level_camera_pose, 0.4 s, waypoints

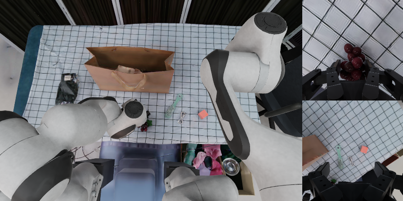R 256 666 266, 0 100 0, 78 0 -63, 85. L -64 994 141, 0 100 0, 82 0 57, 46. Camera 1026, 0 97 26, 100 0 0
R564667316500600500578500437085 L484749285500600500582500557046

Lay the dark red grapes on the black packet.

L467739289496600498584504554007
